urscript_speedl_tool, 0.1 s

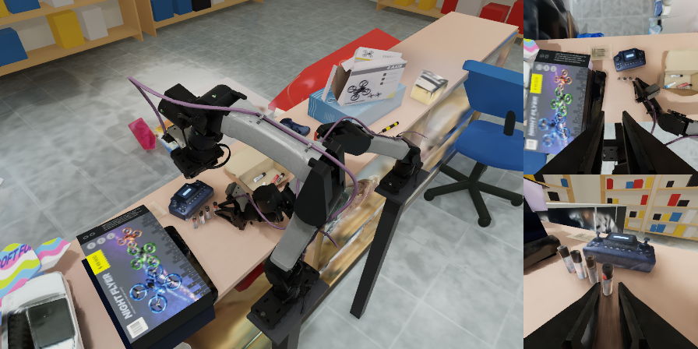R -129 835 780, -94 21 28, 28 -3 96, 23. L -165 563 648, -31 90 31, 70 0 72, 23. Camera 857, 0 66 75, 100 0 0

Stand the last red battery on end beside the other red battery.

speedl(in_tool([0.030, 0.009, -0.043, 0.00, 0.00, 0.00]), a=5) # right
rq_move(189) # right
speedl(in_tool([0.000, 0.000, 0.000, 0.00, 0.00, 0.00]), a=5) # left
rq_move(191) # left
